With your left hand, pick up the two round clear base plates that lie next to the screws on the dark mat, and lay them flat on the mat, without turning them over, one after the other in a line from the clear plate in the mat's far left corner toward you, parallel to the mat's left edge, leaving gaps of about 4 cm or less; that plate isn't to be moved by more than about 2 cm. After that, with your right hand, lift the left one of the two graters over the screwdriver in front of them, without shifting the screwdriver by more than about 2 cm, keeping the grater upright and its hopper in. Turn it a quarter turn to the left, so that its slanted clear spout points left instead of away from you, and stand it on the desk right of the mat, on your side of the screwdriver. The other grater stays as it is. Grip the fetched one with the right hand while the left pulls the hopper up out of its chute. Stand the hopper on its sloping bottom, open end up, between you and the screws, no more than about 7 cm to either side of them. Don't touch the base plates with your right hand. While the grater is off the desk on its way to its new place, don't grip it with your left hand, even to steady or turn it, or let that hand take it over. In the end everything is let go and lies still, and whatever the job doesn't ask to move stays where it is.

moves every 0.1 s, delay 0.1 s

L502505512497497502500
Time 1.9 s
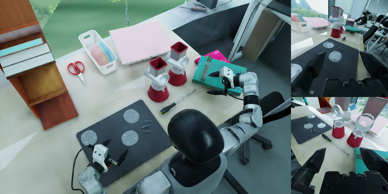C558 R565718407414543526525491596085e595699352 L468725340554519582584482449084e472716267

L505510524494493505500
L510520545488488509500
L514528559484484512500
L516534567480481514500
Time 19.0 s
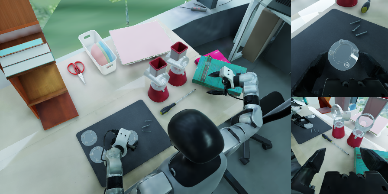C558 R565718407414543526525491596085e595699352 L476755359529560575593502463076e470721280

L502501500499500499460
L502500500
L502499500
L502500500
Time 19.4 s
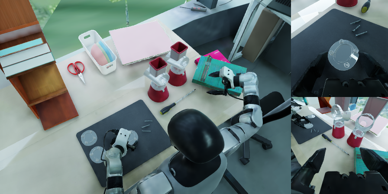C558 R565718407414543526525491596085e595699352 L476755359529560574593502463076e470720280

hold
hold
hold
L501487500
L501475500
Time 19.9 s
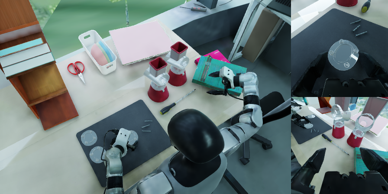C558 R565718407414543526525491596085e595699352 L476755359529561574593501463076e469720280

L492470485501497499490
L483473469501494499490
L471482451502490500490
L465486444503489500490
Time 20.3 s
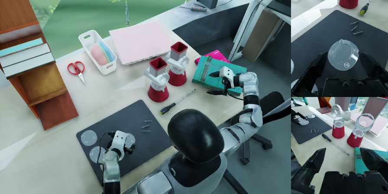C558 R565718407414543526525491596085e595699352 L472748350525563574595500468076e469716272

L459487441505488501490
L456486443506488502490
L460491451505489503490
L465497458504490503490
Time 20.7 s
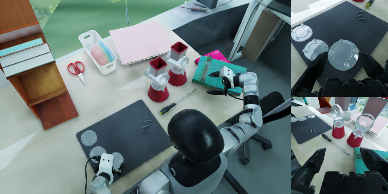C558 R565718407414543526525491596085e595699352 L458747325513562577599499484076e477710255

L478509476503494502490
L488520488502497502490
L496521496
L500518496
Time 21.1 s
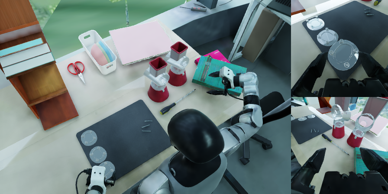C558 R565718407414543526525491596085e595699352 L452750320508559580599501490076e480710252

L501510496
L501505496
L501502497499500500514
L501502497499500499510
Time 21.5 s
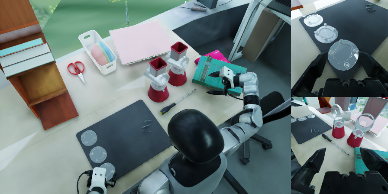C558 R565718407414543526525491596085e595699352 L452753320508559580599501489076e481711253

L501502497499500499508
L501502497
L500502497
L500502497
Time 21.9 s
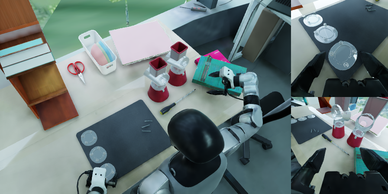C558 R565718407414543526525491596085e595699352 L452753320508559580599501489084e481711253

L500502497
L500502498
L500502498
L500501498
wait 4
R491497499500504502500 L500489499
R481494498501509503500 L500478499
R461486496502516507500 L508462506504507499500
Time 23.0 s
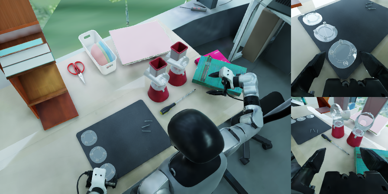C558 R564719407415544529528491596085e595700350 L452752319509561579599501488084e480710253

R447480496504521510500 L516454512509513498500
R438476494504525512500 L520458514511516497500
R437475493504528511500 L521466513510516497500
R440478491503527510500e471530509 L515477510508512497500
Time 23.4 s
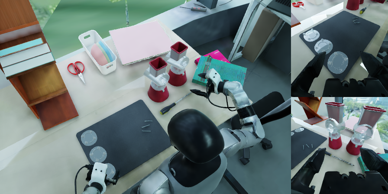C558 R546713406422532553554493584085e595708344 L457739322522554581597500474084e478706251

R443483489502526508500e455532519 L511484507506509498500
R452492489500522506500 L505491504504504499500
R459496489499518504500 L501495502
R474500493499512501500 L500497501
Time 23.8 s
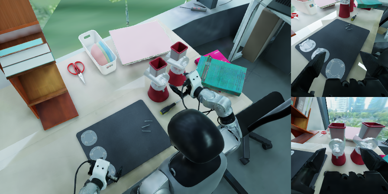C558 R524705405441519578580501560085e579719349 L461734324531549581593500464084e476706252

R481500494500507500500 L500497501
R491501497500504499500 L500498501
R493500497e499499502 L500498501
R496500497e504498501 L500498501
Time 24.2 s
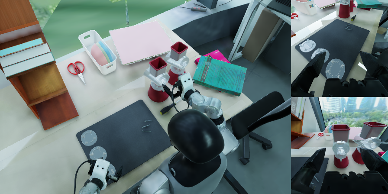C558 R521705404447520583584500554085e571721351 L461734325531549581593501464084e476706252

R495501497 L500498501
R496502498 L500498501
R497502499 L500498501
R497501499
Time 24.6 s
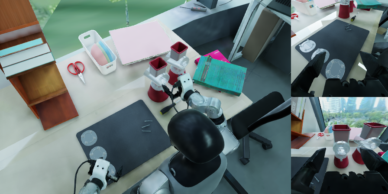C558 R520704403447519582584500554085e572721352 L461734325531549582593500464084e476706252

R497501499
R497501499
R497501499
R497501499
R497501499
R497501499
R497501499
R498500500
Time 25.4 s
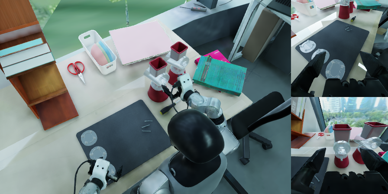C558 R520705403446520582584501555085e572721352 L461734325531548582593500464084e476706252

hold
hold
hold
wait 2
R494501511500498500500
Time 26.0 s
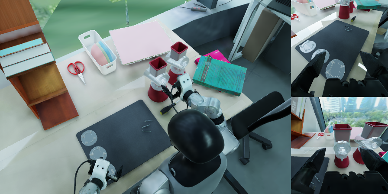C558 R519705403446520582584501555085e572721352 L461734325531548582593500464084e477706252

R487504522500497500500
R481506533500496499500
R478507538500497499500
R478505537
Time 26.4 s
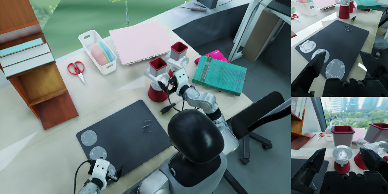C558 R514706411443520580582501558085e570718356 L461734325531548582593500464084e477706252

R478504535
R483503526
R488503520
R493501510500500500460
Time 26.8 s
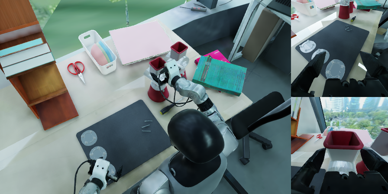C558 R507707422443521580581500558085e565714361 L461734325531548582593500464084e477706252

R497498505501500501460
R499497501501499501460
R500497501501500501460
R501497501501500501460
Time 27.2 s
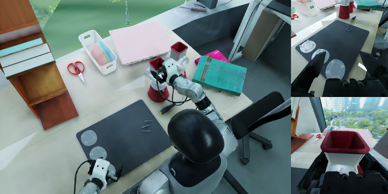C558 R506708424442521579581500559063e564713362 L461734325531548582593500464084e477706252

R501497501501500501460
R499487501503501502490
R497476501505501504490
R497464501505500504490
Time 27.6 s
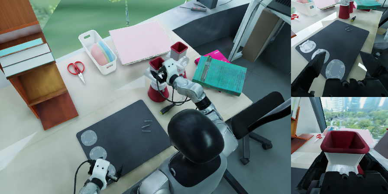C558 R506708424443521579581500559063e563713363 L461734325531548582593500464084e477706252

R497451500506499505490
R498450500506499506490
R499458500505500505490
R500473500504500504490
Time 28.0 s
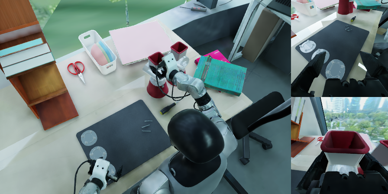C558 R505699424442519579581500559063e561709365 L461734325531548582593500464084e477706252

R500479500504500504490
R501481501504500504490
R501481501504500504490
R500481501505500504490
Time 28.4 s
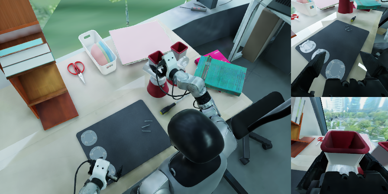C558 R505698424442520579581499559063e561708366 L461734325531548582593500464084e477706252

R499480500505500505490
R500480501505500505490
R499480500505500505490
R499480500505500505490
R499481500504500505490
R499481500504500505490
R499481500504500505490
R499481500505500504490
R499481500505500504490
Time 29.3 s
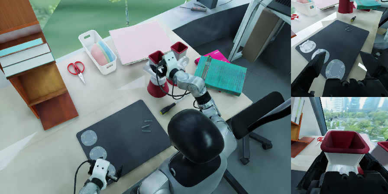C558 R505698424443520579581500559063e561708366 L461734325531548582593500464084e477706252

R499484500504499504490
R499485500504499504490
R499485500504500503490
R505486490502496502490
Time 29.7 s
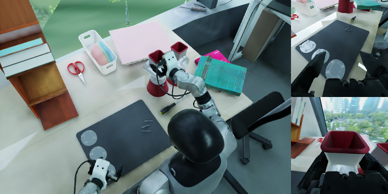C558 R505696424442518580581500559063e562708366 L461734325531548582593500464084e477706252

R510487480501491501490
R517488464500481500490
R520490455499474499490
R519489453500469500490
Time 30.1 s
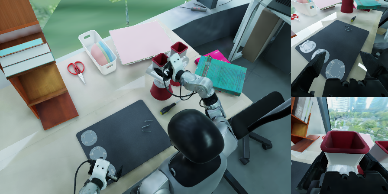C558 R510696417433522571572500569063e568708365 L461734325531548582593500464084e477706252

R515487456500467503490
R514486460501467505490
R515485462502467506490
R517485464503467505490 L507495505500502499500
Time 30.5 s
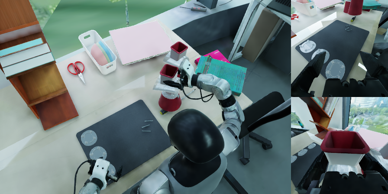C558 R517696398409524533535503594063e584704360 L461734325531548582593500464084e476706253

R519487467503468504490 L515489511501505499500
R519488466503468504490 L530479521502510497500
R520491466502468503490 L541473528503513496500
R522493466501469503490 L551470532503515495500
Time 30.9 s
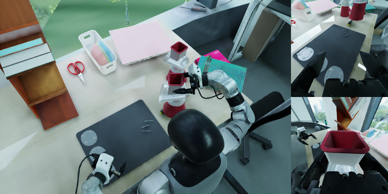C558 R523694387402521499500503600063e589701357 L467728330538545581590501457084e474706255

R522495466501469502490 L555469533503516494500
R521498468500471501490 L556469532502516494500
R519500471500473501490 L556471531501516494500
R514511480500481501490e506492497 L556474530499516493500
